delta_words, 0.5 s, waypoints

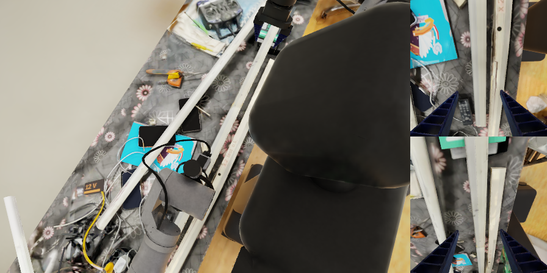R 230 735 603, -9 98 -17, 89 0 -45, 69. L -40 769 52, 5 99 11, 90 0 -44, 69. Camera 916, 0 96 30, 100 0 0

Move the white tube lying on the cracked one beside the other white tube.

done
